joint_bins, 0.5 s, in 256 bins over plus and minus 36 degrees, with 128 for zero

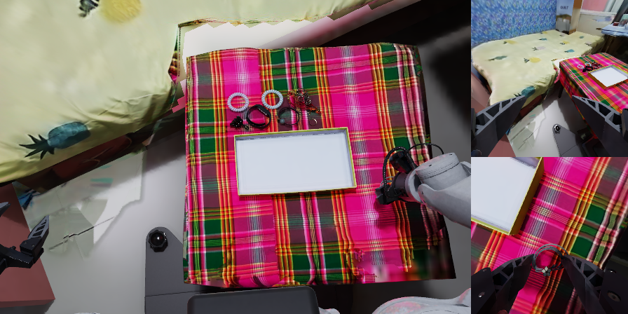R joints 6 -16 -60 -102 88 22 -7, 292 -375 48, 20 8 -98, 38 -93 0, 51. L joints 133 -73 -149 -120 -13 28 -69, 256 403 261, 75 -33 -57, -38 -92 3, 79. Camera 86 14 1169, 27 -2 -96, -8 -100 0

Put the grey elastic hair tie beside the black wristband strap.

108 76 159 177 167 139 105 30 128 128 128 128 128 128 128 255
